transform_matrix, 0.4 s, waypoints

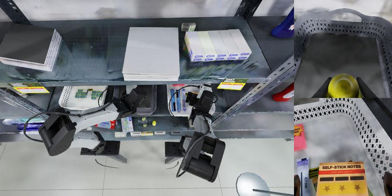R 297 -324 469, 81 -20 -55, -24 -97 0, 94. L 301 52 519, 86 2 -51, 6 -100 6, 27. Camera -125 -44 1241, 46 3 -89, 3 -100 -2
right matrix: 0.535 -0.238 0.811 0.297 -0.132 -0.971 -0.198 -0.324 0.835 -0.001 -0.551 0.469; gripper: 0.094
left matrix: 0.511 0.061 0.857 0.301 0.082 -0.996 0.022 0.052 0.856 0.059 -0.514 0.519; gripper: 0.027

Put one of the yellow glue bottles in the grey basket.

right matrix: 0.535 -0.238 0.811 0.297 -0.130 -0.971 -0.199 -0.325 0.835 0.001 -0.551 0.468; gripper: 0.095
left matrix: 0.579 0.075 0.812 0.370 0.040 -0.997 0.064 0.106 0.814 -0.004 -0.580 0.483; gripper: 0.000
